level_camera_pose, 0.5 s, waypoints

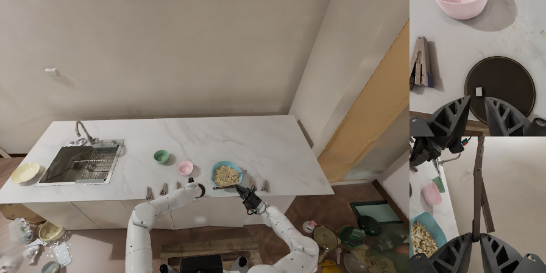R 187 1096 619, -73 -17 66, 32 -94 11, 7. L -101 1200 651, -8 86 50, 99 0 15, 16. Camera 1250, -1 72 69, 100 2 0
R547774405427483566532406511007 L475800413492586550599500515016

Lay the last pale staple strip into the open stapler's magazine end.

R548774405427483566532406510000 L475809416489586550598500522014
